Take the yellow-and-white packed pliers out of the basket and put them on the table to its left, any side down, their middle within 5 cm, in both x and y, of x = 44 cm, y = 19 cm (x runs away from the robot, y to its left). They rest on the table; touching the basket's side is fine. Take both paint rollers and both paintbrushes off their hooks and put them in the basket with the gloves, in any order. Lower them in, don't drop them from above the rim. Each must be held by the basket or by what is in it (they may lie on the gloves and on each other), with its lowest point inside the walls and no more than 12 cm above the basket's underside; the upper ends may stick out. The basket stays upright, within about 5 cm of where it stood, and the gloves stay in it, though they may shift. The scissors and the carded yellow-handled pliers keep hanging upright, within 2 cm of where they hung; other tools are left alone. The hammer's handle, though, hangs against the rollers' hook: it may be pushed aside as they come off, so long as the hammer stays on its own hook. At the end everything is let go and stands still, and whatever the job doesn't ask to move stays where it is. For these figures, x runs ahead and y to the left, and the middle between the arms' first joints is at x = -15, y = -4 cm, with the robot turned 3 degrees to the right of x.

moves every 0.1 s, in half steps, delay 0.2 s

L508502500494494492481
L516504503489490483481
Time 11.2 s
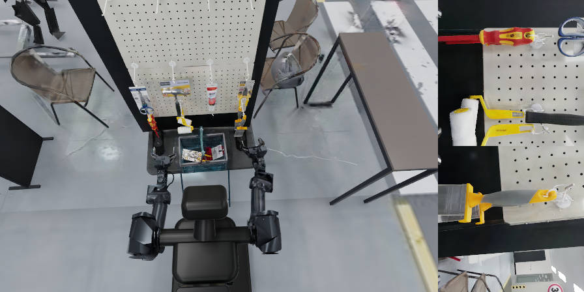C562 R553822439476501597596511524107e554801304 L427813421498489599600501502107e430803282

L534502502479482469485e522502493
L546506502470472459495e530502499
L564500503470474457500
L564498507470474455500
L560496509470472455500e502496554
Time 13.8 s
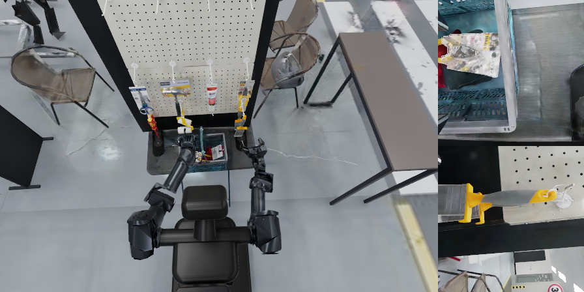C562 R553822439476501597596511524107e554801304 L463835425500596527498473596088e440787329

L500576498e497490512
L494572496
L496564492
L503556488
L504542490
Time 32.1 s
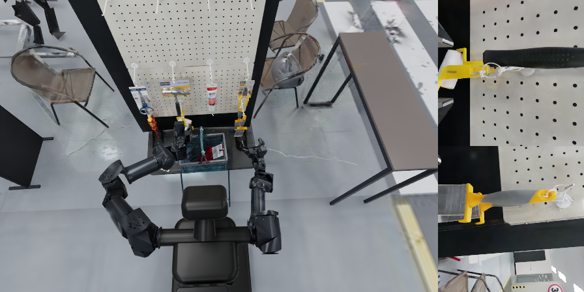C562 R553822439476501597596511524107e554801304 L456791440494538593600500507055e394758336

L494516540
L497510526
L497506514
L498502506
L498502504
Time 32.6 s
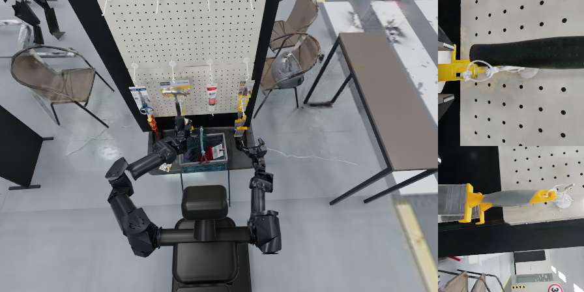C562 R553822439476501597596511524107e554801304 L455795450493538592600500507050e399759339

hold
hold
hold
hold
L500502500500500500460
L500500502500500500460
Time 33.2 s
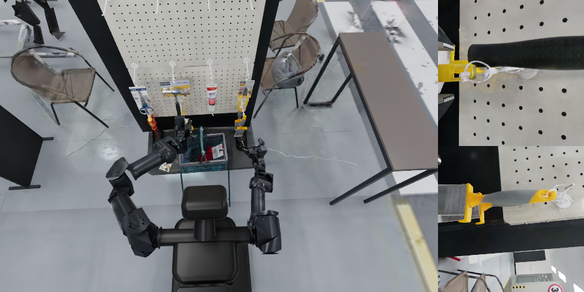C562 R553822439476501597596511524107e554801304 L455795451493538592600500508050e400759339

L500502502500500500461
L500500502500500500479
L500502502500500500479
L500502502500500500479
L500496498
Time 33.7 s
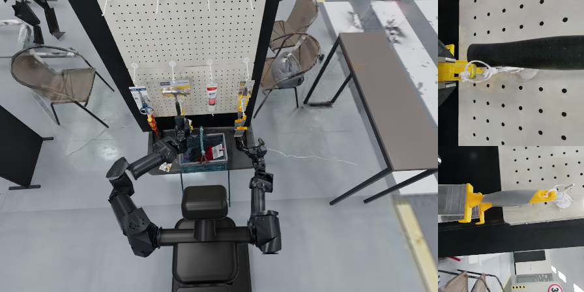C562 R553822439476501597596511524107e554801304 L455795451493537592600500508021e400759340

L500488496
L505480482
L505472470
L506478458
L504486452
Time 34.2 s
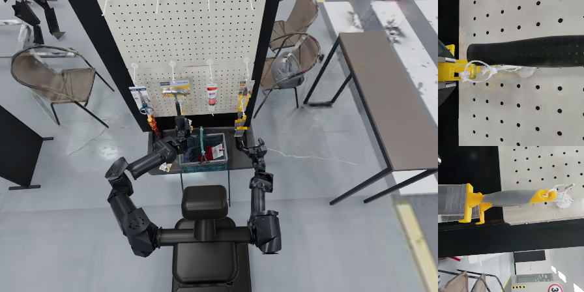C562 R553822439476501597596511524107e554801304 L456793449493538592600500508021e399758339

L502496460
L501500474
L499500488
L498500496
hold
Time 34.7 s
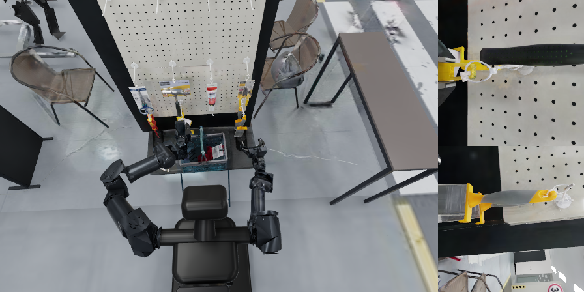C562 R553822439476501597596511524107e554801304 L457790440493537593600500507021e394758336

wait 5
L502520492490500500490
L505540486480498499490
L511572476462498496490
L517600469446496496490
L515606473450496496490
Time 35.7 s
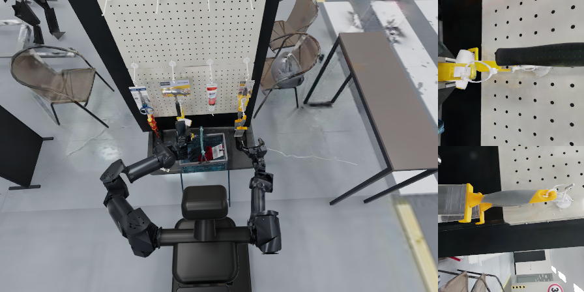C562 R553822439476501597596511524107e554801304 L457797437493549587600500508021e395758337

L513606479456498496490
L505614480464498498490
L503616484472498499490e544536504
L503620482476500499490e546540500
L503618484478500497490
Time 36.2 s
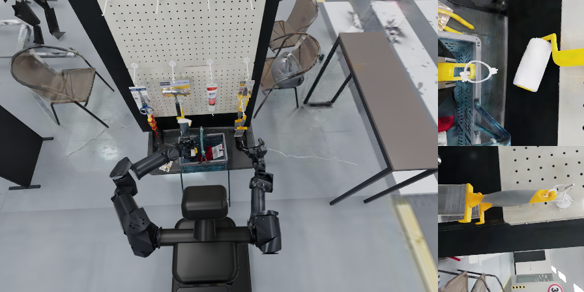C562 R553822439476501597596511524107e554801304 L460825431494579561599500511021e404761341

L503594486486500499490
L501574486492500502490
L503554486
L499544486
L500526492
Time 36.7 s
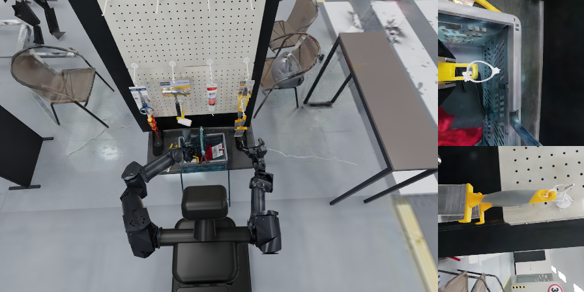C562 R553822439476501597596511524107e554801304 L461848427495586550599500510022e413768341

L502520494
L502510498
L502504498
hold
hold
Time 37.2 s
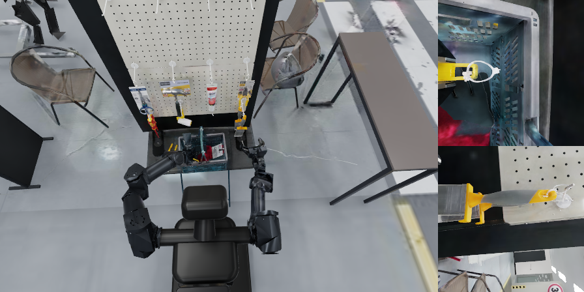C562 R553822439476501597596511524107e554801304 L461853426495587550599500511021e414770340

L500502500500500500529
L500500500500500500529
L500500500500500500525
L500500500500500500508
hold
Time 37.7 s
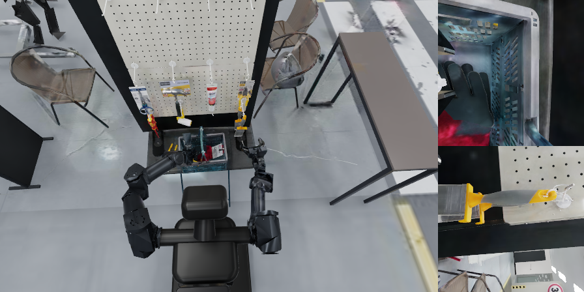C562 R553822439476501597596511524107e554801304 L461853426495587550599500511044e414770340

hold
hold
L502484494
L503468488
L503434484502500500500
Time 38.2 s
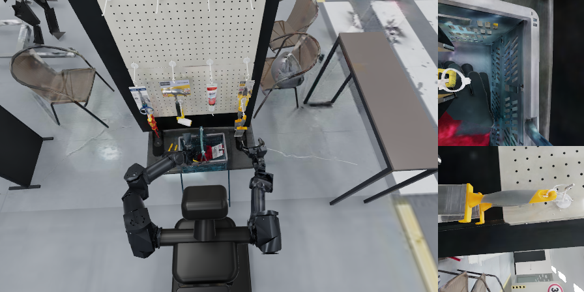C562 R553822439476501597596511524107e554801304 L461852426494587550599500511049e413770340

L501408480506500500500
L498388498526502499500
L491384512542504502500
L485392513550504504500
L485396515556504505500e456510458
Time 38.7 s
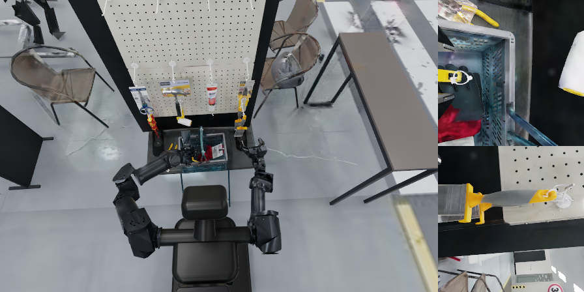C562 R553822439476501597596511524107e554801304 L460832423493580560599500511049e403767336

L485402517556504505500e466514462
L485406519554502502500
L486418545548502502500
L487436567540502504500
L487458575530500503500
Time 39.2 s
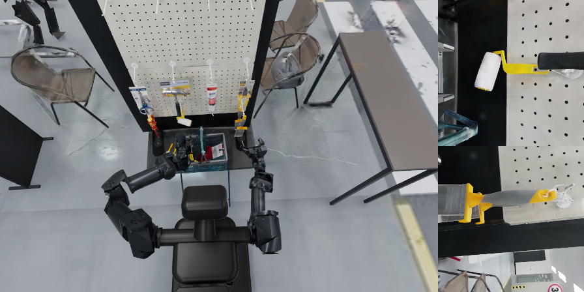C562 R553822439476501597596511524107e554801304 L456804430493539592600500508049e394768329

L491470576522500501500
L494482554514500501500
L496486536508498502500
L499492518
L502494506e506508498
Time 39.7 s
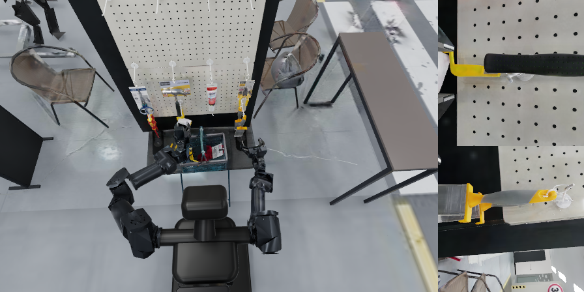C562 R553822439476501597596511524107e554801304 L454795446493519598600500507049e398769332

Le502508496
hold
hold
hold
hold
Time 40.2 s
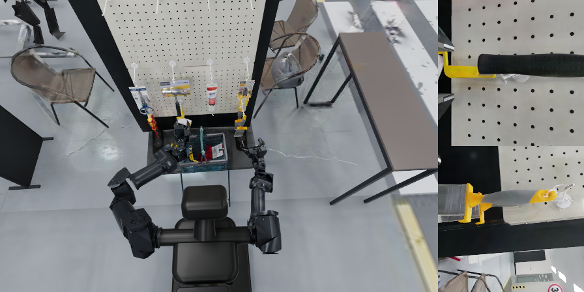C562 R553822439476501597596511524107e554801304 L453794447492517598600501508049e400769332

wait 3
L497502514
L497504530
L489506556
L489506574
L489506566
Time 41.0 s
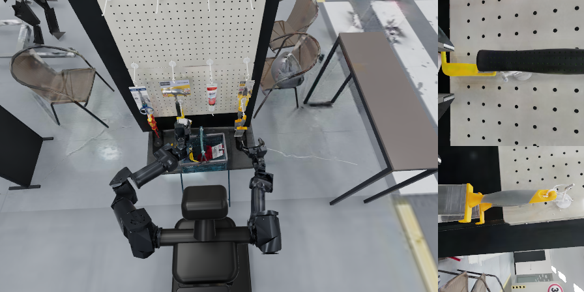C562 R553822439476501597596511524107e554801304 L454796451493518598600500507049e402769334

L492502552
L493500532
L493498520
L496498510
L496498506
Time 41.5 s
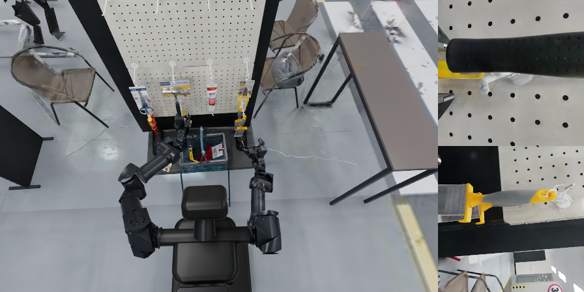C562 R553822439476501597596511524107e554801304 L453798464493518598600500507049e411769339

L496496504
L496496502
L498496502
L498496502
L496496502
L496496502
L498496502
L498496502
L496496502
L496496502
L498496502
L498498502502500500460
L496498504502500500460
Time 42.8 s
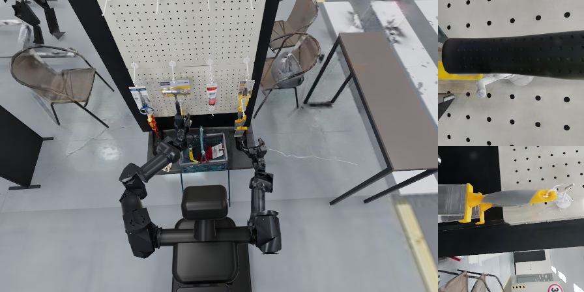C562 R553822439476501597596511524107e554801304 L452798464493518598600500507049e412769340

L496500504500500500462
L496500502500500500480
L496500502500500500480
L496500504500498500480
L500496502
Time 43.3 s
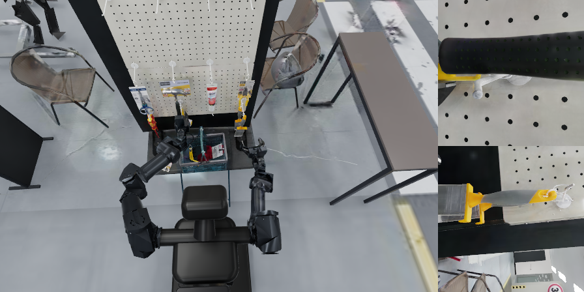C562 R553822439476501597596511524107e554801304 L453797465493517598600500507021e412769340

L506492500
L514484493
L521476485
L516480465
L510490446
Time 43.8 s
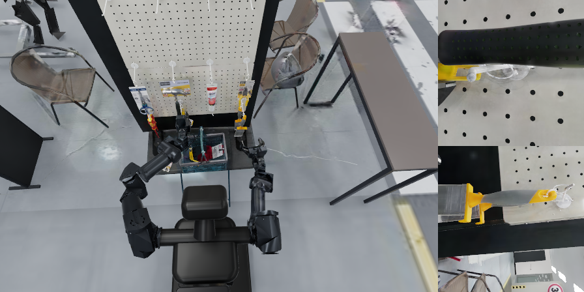C562 R553822439476501597596511524107e554801304 L454796464492517598600500508021e411768340

L509500438
L507504438
L509500442
L508498446
L508498452
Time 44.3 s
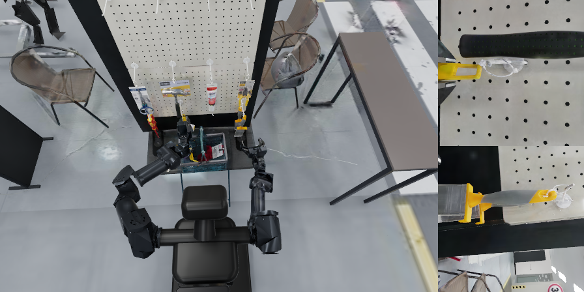C562 R553822439476501597596511524107e554801304 L457792451492517598600500508021e404769335

L508500454
L506502466
L503504478e493512486
L498502490e496510490
L496502496
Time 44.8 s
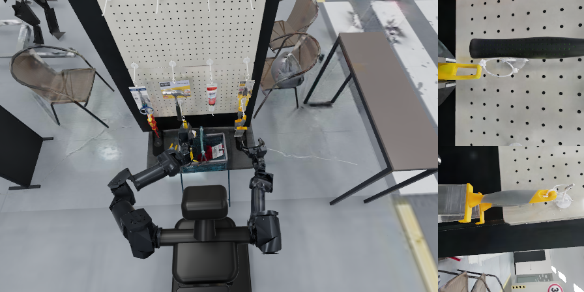C562 R553822439476501597596511524107e554801304 L460792440493517598600500507021e399770331

hold
L496500502
L496500502
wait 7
L500516492490500498490
L501534482480500497490
L504564466462498496490
L506592454448496496490
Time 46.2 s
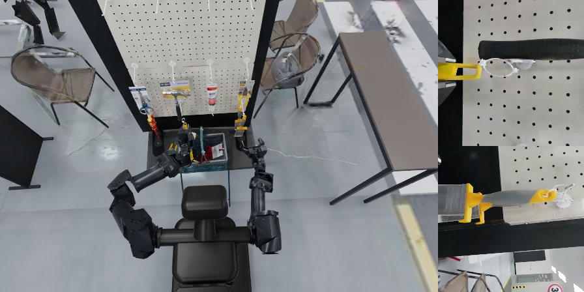C562 R553822439476501597596511524107e554801304 L459795439492522597600500508021e399771330

L508600458448498496490
L510604464450498494490
L503606476458498496490
L505604484466500496490
L505588486478500497490e528526495
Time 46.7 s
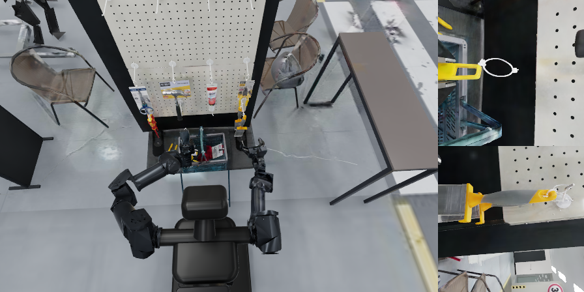C562 R553822439476501597596511524107e554801304 L460819429492562578599500511021e401772331

L505570484490500500490e523528489
L505552484
L505542488
L506528490
L506520492
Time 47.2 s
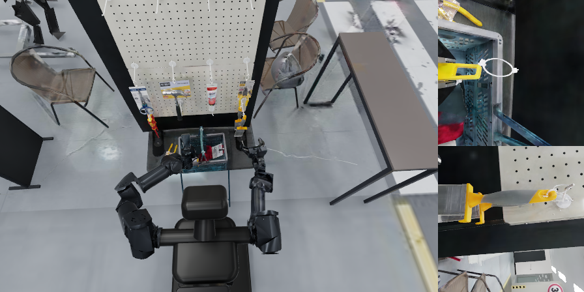C562 R553822439476501597596511524107e554801304 L460837426492571570599500511021e406776330

L504510496
L504506496
L504504496
L504504496
L504504496
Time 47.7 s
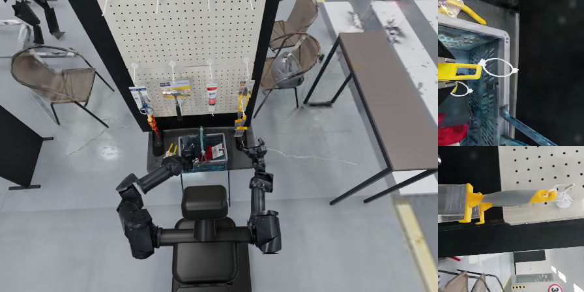C562 R553822439476501597596511524107e554801304 L460840426492572569599500511021e406777330

L504502498
hold
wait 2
L502498498500500500526
L502498498500500500526
L500498498500500500522
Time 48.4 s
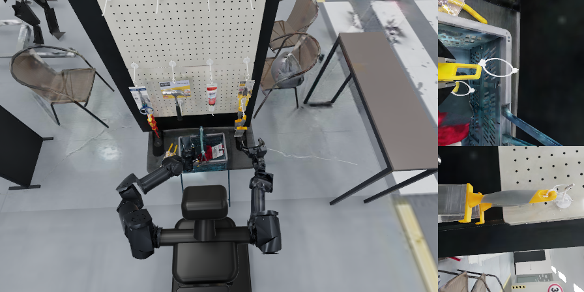C562 R553822439476501597596511524107e554801304 L461840425492572569599500511022e406777330

L500500500500500500507
hold
hold
hold
R496488502496502498460 L498484492
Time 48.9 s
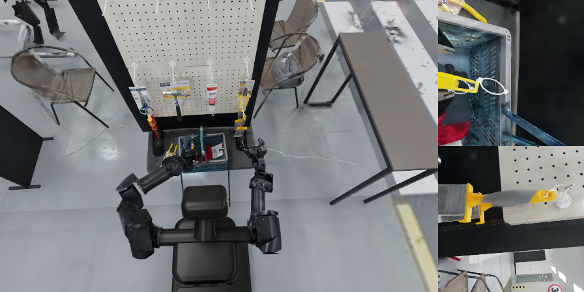C562 R553822439476501597596511524107e554801303 L461840425493572569599500511045e406777330

R492476502494504496460 L499466484
R480448503490508492462 L493432470502500500500
R472434505484510489482e527502483 L488406459506502500500
R466414506484510489494e538498496 L452402460522504501500
R470418505485508485500 L418414464534504502500
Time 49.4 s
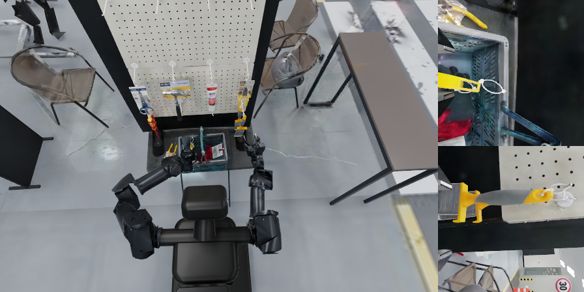C562 R552817440482509598598509518064e554801302 L460831420492571570599500511045e401775327

R474420507489508487500 L408438464532502503500
R474424509490508492500e516488537 L417448466528502503500
R480444507494506496500e526488533 L443464475520502503500
R490458506498502494500 L461480484512502503500e472488461
R498482504 L484490493e489500477
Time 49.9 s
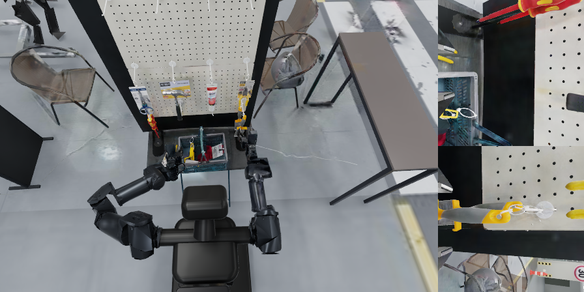C562 R545800441492525597600502508061e558800305 L443811413493550586600500508045e382768313

R496490502e510496506 L492498496
hold
hold
hold
hold
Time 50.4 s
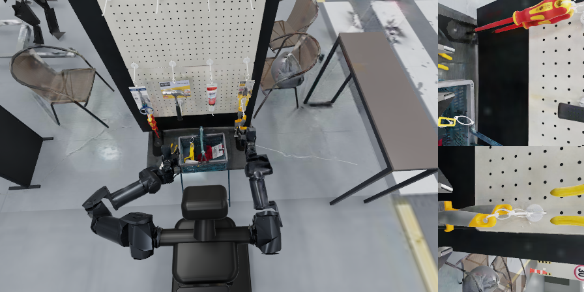C562 R544797441493526596600501507061e561799308 L439810411494547588600500507045e378767309

hold
hold
hold
R499502512500500500489
R497504524500500500489
R494510544498498498493e522480541
